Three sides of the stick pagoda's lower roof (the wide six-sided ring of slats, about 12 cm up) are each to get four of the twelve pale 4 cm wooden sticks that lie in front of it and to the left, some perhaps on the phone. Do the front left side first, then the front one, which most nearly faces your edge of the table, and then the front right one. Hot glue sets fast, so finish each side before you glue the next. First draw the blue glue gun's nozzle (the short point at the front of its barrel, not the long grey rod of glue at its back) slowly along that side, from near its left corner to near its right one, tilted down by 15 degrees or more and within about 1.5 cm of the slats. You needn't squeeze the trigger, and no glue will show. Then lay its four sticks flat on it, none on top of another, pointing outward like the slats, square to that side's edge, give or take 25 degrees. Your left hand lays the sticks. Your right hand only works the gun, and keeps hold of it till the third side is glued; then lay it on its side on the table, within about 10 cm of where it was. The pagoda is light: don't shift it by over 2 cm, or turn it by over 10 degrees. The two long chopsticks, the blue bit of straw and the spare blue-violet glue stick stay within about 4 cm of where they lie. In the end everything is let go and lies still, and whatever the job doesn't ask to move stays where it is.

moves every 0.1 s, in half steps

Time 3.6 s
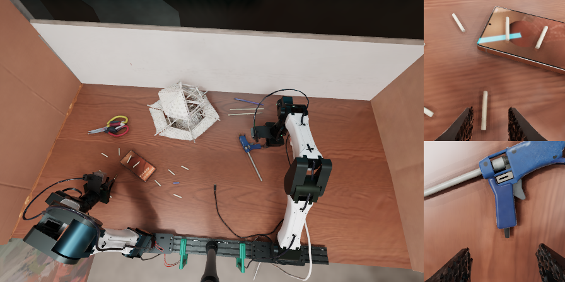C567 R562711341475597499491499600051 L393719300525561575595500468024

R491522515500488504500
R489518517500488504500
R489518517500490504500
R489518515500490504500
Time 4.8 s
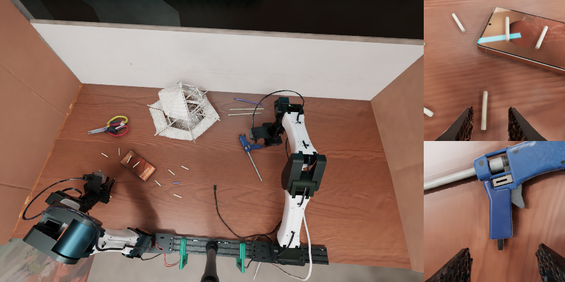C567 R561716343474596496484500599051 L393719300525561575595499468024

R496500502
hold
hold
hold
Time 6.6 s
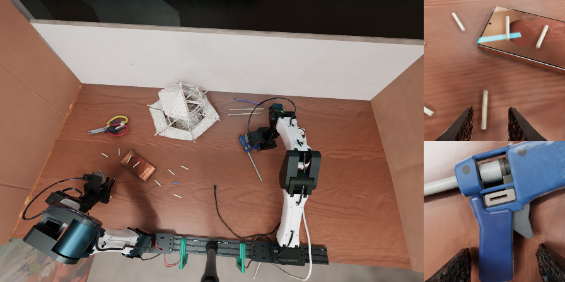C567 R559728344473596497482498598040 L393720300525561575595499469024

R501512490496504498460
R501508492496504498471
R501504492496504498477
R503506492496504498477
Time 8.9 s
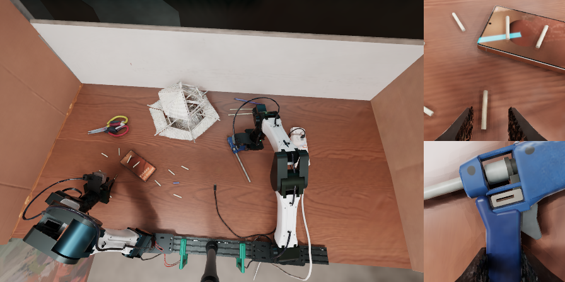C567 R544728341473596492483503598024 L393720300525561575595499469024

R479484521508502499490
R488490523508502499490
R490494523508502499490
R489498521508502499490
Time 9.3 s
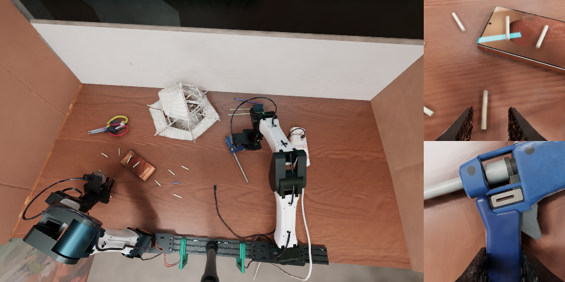C567 R542728341473596493483502599023 L393720300525561575595499469024

R487500521506500500490
R493500515504500500517
R495498514504500500517
R495498514504500500514
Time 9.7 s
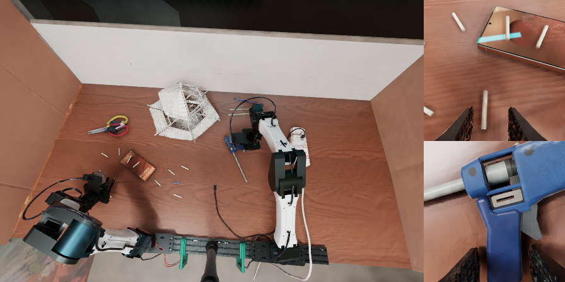C567 R541728342473596494484502599039 L393720300525561575595499469024

R495500514
R495500514
R497500512
R499498508
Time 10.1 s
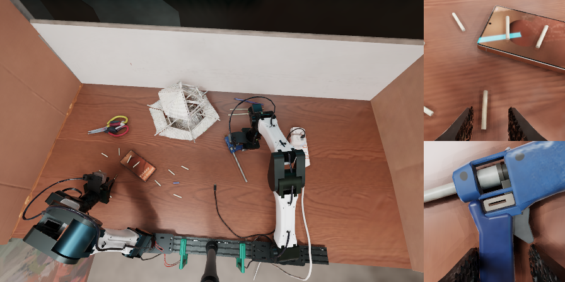C567 R540728343473596495484501599039 L393720300525561575595499469024

R500498506
R500498504
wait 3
R502498500499500510500
R502498500497500520500
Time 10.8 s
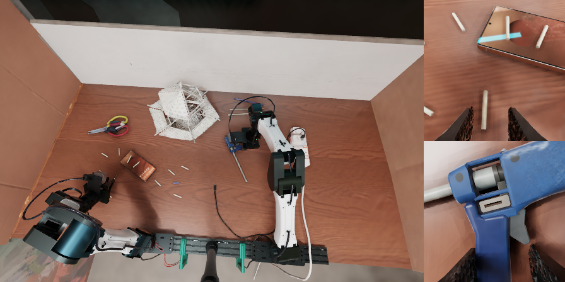C567 R540728343472596495484500599039 L393720300525561575595499469024

R498498500494498534500
R496496498493498547500
R496496500494498555500
R496496498492498557500
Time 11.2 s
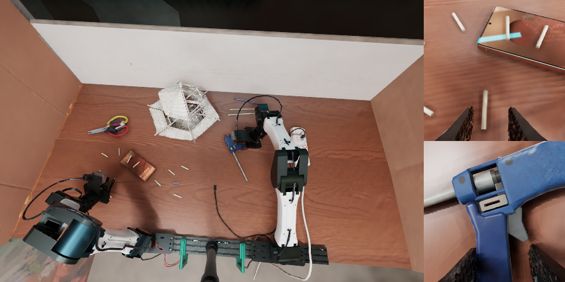C567 R539728344453588492485501599039 L393720300525561575595499469024

R496496498495496542500
R496498498500496526500
R496498498503496514500
R496498496501496510500
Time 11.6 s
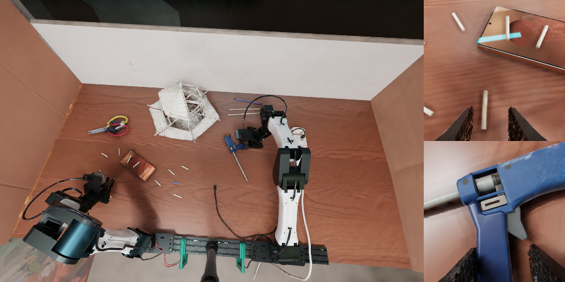C567 R539728344444582491484501599039 L393720300525561575595499469024

R498498494501498508500
R500498498501498508500
hold
hold
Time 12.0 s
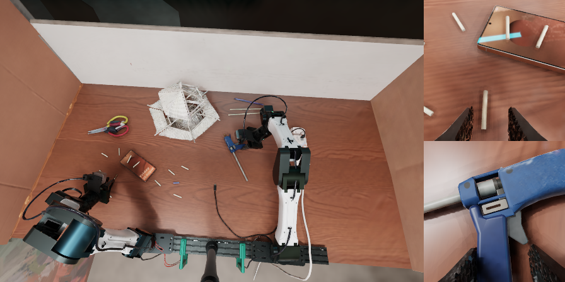C567 R539728344441580490483499599039 L393720300525561575595499469024

hold
hold
hold
hold
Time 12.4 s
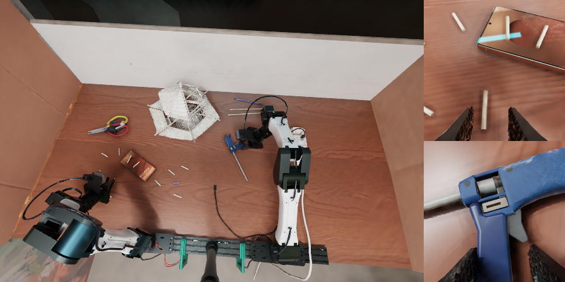C567 R539728344441580490483499599039 L393720300525561575595499469024

hold
hold
hold
R506504498500494500500
R512508495500486500500
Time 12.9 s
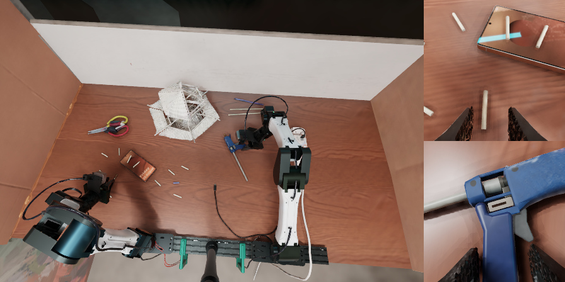C567 R539728343440579488482501598039 L393720300525561575595499469024

R512508501504488500500
R508508505506492498500
R508508505504496496500
R506508506504498496500
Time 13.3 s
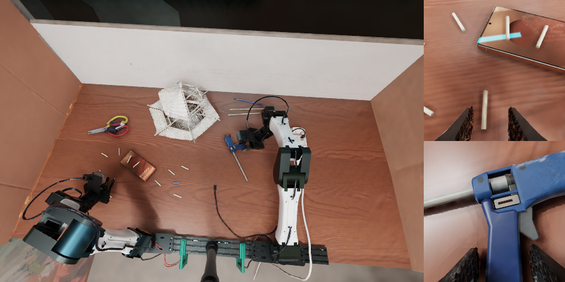C567 R540728342440579487478500598039 L393720300525561575595499469024

R506508506504498496461
R506508506502498496461
R506508504502498494477
R506506504502498494477
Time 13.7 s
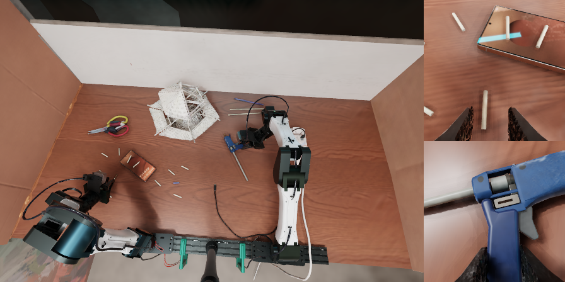C567 R540728343440579487478500598024 L393720300525561575595499469024

R506506504502500496477
R506506502
R504504500
R504504500
R504504500
R504504500
R504492500
R504482500
R502460496496504494490
R499438492493508492490
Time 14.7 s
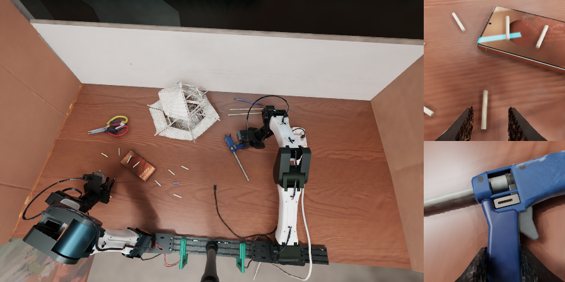C567 R540727343441580486478500597024 L393720300525561575595499469024

R488420477485518489490
R478404467479528487490
R476408476485526491490
R473420486494518498490
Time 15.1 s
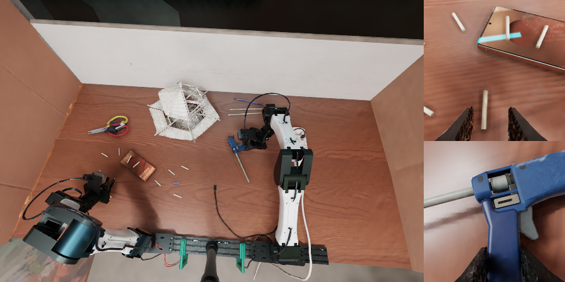C567 R543722339449584482488513598024 L393720300525561575595499469024

R470434494500510506490
R469440492503506510490
R468440494505504512490
R468440494505504512490
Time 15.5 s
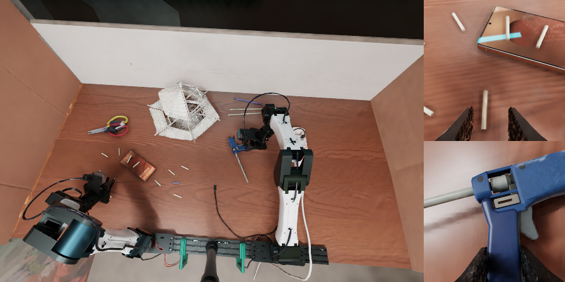C567 R542721338451585482491516598024 L393720300525561575595499469024

R470440500507504514490
R476452502507502512490
R484472501503502510490
R492494499498500506490
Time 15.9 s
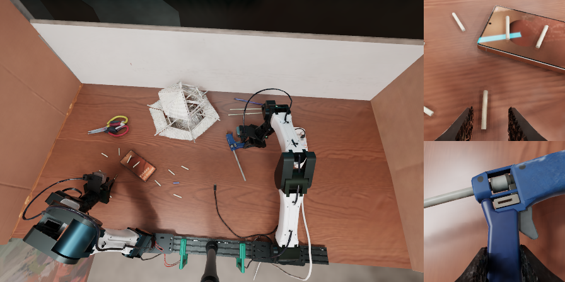C567 R539714338447583485492512599024 L393720300525561575595499469024

R496504498
R498506500
R500506502
R500508502
R500506502
R500506502
R502506502
R502506502
R502506502
R502506502
R493488486491512493490
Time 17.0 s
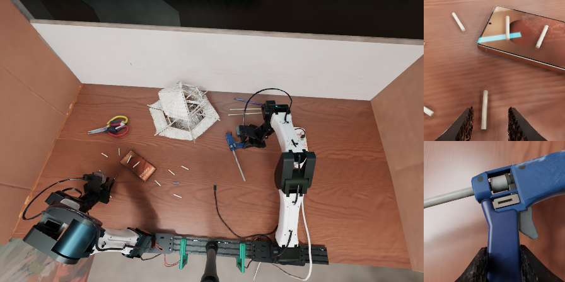C567 R539713338446583485492513599024 L393720300525561575595499469024

R484470467481524485490
R477454451475534480490
R474436442474542476490
R474420446480546475490
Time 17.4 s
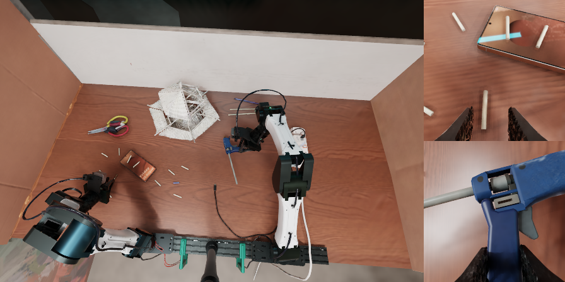C567 R533710331450584481506526596024 L393720300525561575595499469024

R476420447482548475490
R472426448484550477490
R470430446485550479490
R466428448489550481490
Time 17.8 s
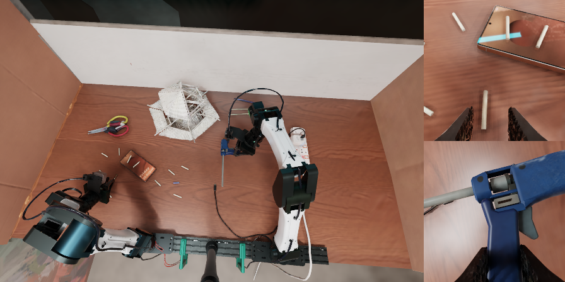C567 R527699323455587483528533590024 L393720300525561575595499469024

R463426450493548484490
R461424453495548488490
R457424455497548492490
R453426457500548496490
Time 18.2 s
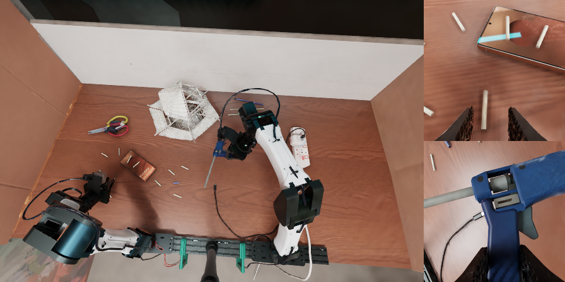C567 R518688316455589490546533582024 L393720300525561575595499469024

R451428457500548498490
R449428457500546502490
R447430462500546504490
R446434466501546508490
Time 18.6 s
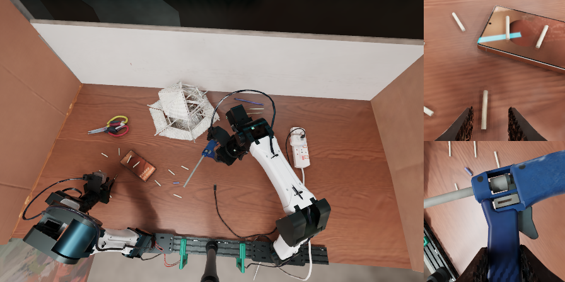C567 R506676310452588499559533574024 L393720300525561575595499469024

R444438468499546510490
R442446470497544512490
R442450474497544512490
R465464482497536508490
